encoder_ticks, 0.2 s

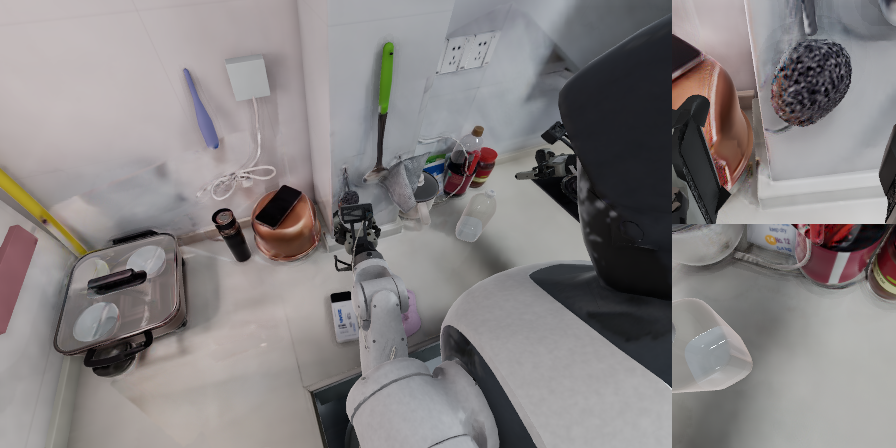R joints -78 -44 124 -105 -22 -28 79, 455 -449 488, 75 31 -58, 38 -92 -1, 121. L joints 97 -90 -70 -134 98 7 -34, 448 125 500, 98 -15 -10, -15 -99 0, 79. Camera 18 320 1071, 58 -20 -79, -34 -94 -1
1157,1542,3454,849,1795,1733,2945,121,3154,1028,1246,521,3166,2124,1661,79

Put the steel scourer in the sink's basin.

1157,1542,3454,849,1795,1733,2945,121,3117,985,1280,608,3220,2176,1693,78
